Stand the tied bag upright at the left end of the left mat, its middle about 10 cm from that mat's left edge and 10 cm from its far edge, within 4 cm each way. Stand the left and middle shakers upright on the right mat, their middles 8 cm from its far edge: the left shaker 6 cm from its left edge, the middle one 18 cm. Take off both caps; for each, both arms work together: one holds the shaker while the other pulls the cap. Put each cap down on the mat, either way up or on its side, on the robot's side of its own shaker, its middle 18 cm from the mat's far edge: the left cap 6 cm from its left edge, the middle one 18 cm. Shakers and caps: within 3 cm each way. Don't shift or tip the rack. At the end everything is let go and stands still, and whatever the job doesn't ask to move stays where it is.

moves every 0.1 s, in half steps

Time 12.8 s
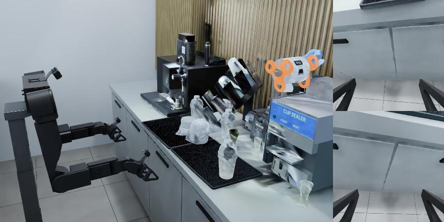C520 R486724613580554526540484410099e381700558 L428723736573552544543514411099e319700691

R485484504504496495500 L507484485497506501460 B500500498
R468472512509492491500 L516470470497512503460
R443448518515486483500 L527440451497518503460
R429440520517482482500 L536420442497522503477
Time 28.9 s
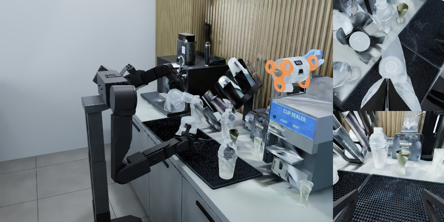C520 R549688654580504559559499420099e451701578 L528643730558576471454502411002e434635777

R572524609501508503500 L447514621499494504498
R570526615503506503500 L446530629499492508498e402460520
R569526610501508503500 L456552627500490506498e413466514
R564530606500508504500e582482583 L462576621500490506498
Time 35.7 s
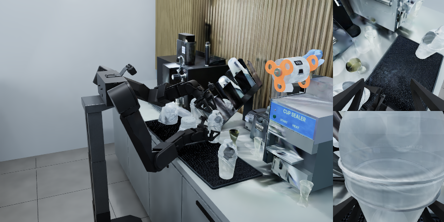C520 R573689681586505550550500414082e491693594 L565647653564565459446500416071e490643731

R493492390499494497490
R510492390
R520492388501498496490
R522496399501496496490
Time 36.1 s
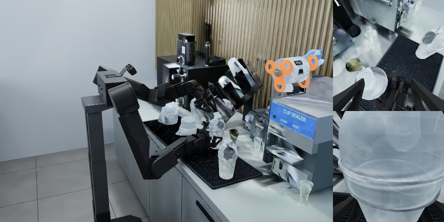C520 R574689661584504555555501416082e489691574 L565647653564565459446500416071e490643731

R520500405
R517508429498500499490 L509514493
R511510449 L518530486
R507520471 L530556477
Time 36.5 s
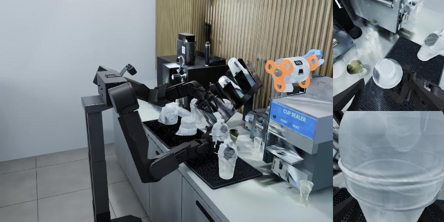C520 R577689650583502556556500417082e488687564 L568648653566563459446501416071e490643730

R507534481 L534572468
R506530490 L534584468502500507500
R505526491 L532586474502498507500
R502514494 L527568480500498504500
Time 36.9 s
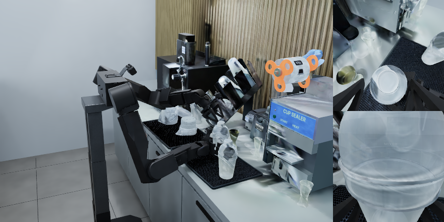C520 R577692648583502556556499417082e487687563 L575659647566563459446502416071e492646724

R501512496 L517554483
R501512496 L506536490
R502510494 L498524493
R504508495 L495516492
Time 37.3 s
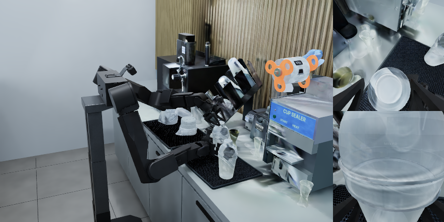C520 R577692648583502556556499417082e487687563 L577663646566563460447502415071e493646721

R504508495 L495516492e501500498
R501508496 L494516493
R501508496 L495510496
R501506496
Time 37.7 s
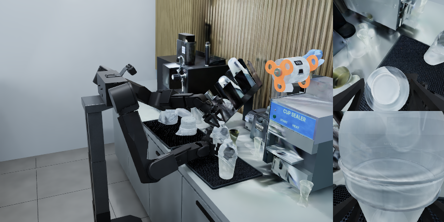C520 R577692648583502556556499417082e487687563 L576664645565564459446502416071e493646721

R501506496
R501506498
R501506498
R501506498
R501506498
R501506498
R501506498
R501504498
R501506498
R501504498 L503496503
R501504498 L504492506
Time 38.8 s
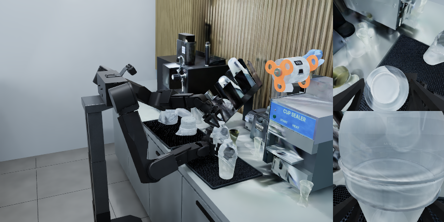C520 R577692648583502556556499417082e487687563 L576665645565564459446501416071e493646721

R501504498 L504492506500500500460
R501504498 L503490503500500500460
R501504498 L503492503500500500460
R501504498 L502492501501500498460
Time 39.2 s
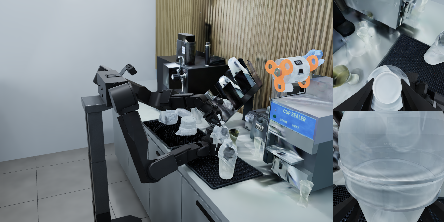C520 R577692648583502556556499417082e487687563 L577665646565565459447500415041e493646721

R501504498 L500494500501500498460
R501504498 L500492500501500498460
R501504498 L501492498
R501504498 L500494500
R501508498 L500486500
R501512498 L500478500
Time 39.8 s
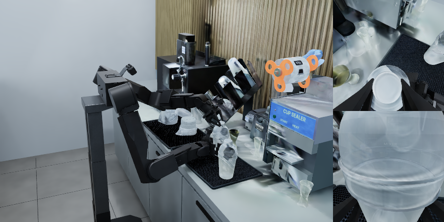C520 R577692648583502556556499417082e487687563 L577665646564565459447500415041e493646721

R501514498 L502470501
R501516498 L504458501
R501518496 L504446500
R502518494 L505434498498500495490
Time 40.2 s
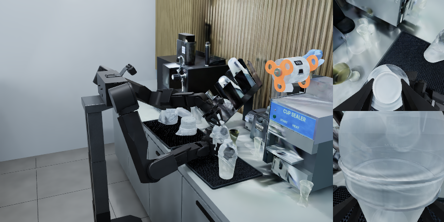C520 R577692649583500556556500417082e487688564 L576665647562568461447500415041e494644721

R503518493 L506426496497502492490e512456507
R504518491 L507414494495502490490e514454508
R501514492 L505424493500502489490
R500512494 L498466493
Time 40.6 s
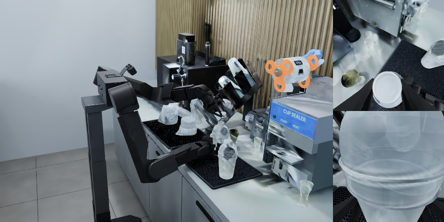C520 R577692649583500556556500417082e487688564 L578652647565565461448501415041e495638722

R500512494 L497494497
R500510494 L496494494
R500510496 L496498494
R500510496 L497498492
R500510496 L497498492
R500510496 L497498492
R500510496 L496496494
R500510496 L496496494
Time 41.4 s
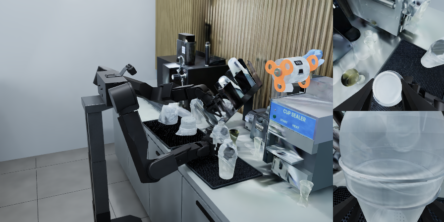C520 R577692649583501556556500417082e487688564 L577652647565565461447501415041e495637722

R500510496 L498498495
R500510496
R500510496
R500510494
R500510494
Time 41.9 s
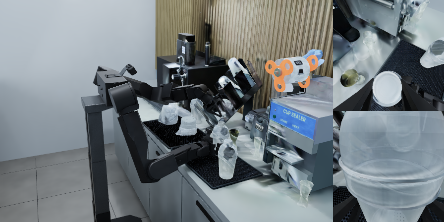C520 R577692649583501556556500417082e487688564 L577651647565565460447501415041e495637722

R500510496497498503515
R500510496497498503515
R500510494497500503514
R497484503
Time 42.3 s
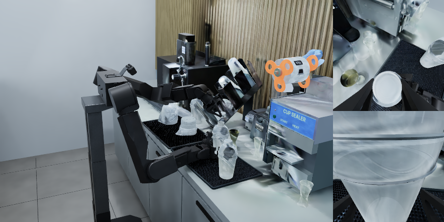C520 R578697647584506554554500416095e487688563 L577651647565565460447501415041e495637722

R496472509504496495500
R499476508504496495500
R498480506
R481484495 L478498491
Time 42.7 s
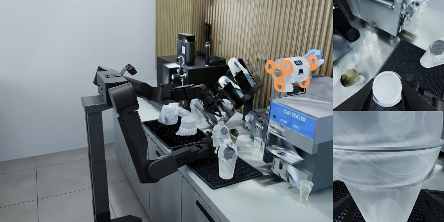C520 R577695647583504555555500417095e486688562 L577651647565565461448500415041e495638722

R464486482 L458498481
R439492463 L426498465
R423500449 L409506458
R412490434 L402518453501506498490
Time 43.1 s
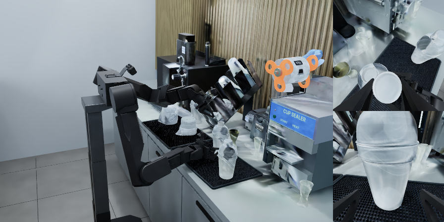C520 R566694640583504556556500417095e478686553 L564650640565565461449500414041e494642721

R407478425499498502500 L405528457501506498490
R413470410497496503500 L428570470
R422462403497494503500 L450604480
R433460401495494502500e433420403 L480636503
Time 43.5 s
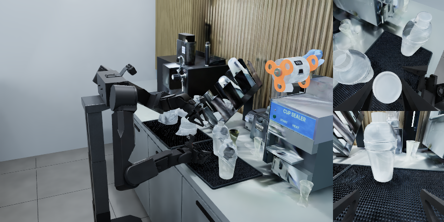C520 R550690622582509557557500418095e464676535 L552662633565563458445500416041e490652720

R436462404494494504500e434410410 L496646516
R445470416496498505500 L509646521503496503490
R452474430495496502500 L513654527505494504490
R466478450499496502500 L511644526506494507490
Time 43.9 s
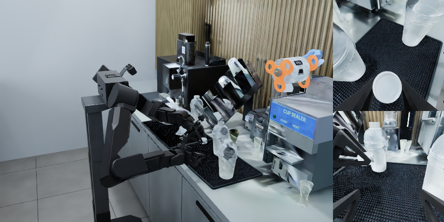C520 R540686606580513559559500420095e454660521 L552686632565561456445499417041e483664720

R474486462497498503500 L510630525508494507490
R486492482 L508598523507496505490e473534492
R493494495 L505580521505496504490e477530493
L502564516503496503490
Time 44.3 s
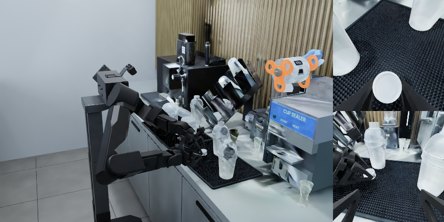C520 R537685602579515559560500420095e452654517 L552702634565563457445499416041e479670718

L504554517504496501490
L503538514504498501532
L498530512505498504532
L500520511503498503530
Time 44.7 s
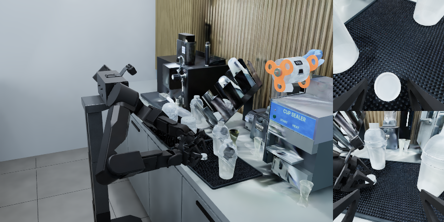C520 R538684602579514559560500420095e452654517 L553706634565563458446500416066e478671718

L501516509504498501510
L500516511
L499514508
L500512506
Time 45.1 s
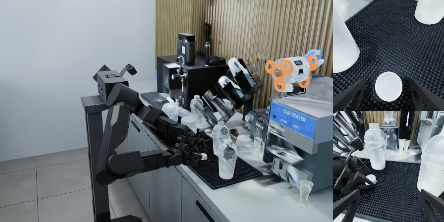C520 R537684602579514559560500420095e452654517 L553707635565564459446500416071e478671718

L500510506
L500506504
hold
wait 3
L489480506
